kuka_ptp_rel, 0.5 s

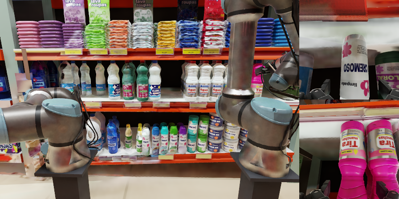R joints 23 -92 141 -189 -34 -35, 492 -600 178, 93 -7 -36, 7 100 0, 83. L joints 113 1 91 -251 -112 9, 610 646 -331, 94 0 -34, 0 100 1, 87. Camera -582 26 279, 97 4 -23, 4 -100 0

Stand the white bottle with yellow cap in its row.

R: GRIP(83.6)
L: PTP_REL {A1 -0.32, A2 -0.02, A3 -0.52, A4 0.49, A5 0.30, A6 -0.12}
L: GRIP(83.6)
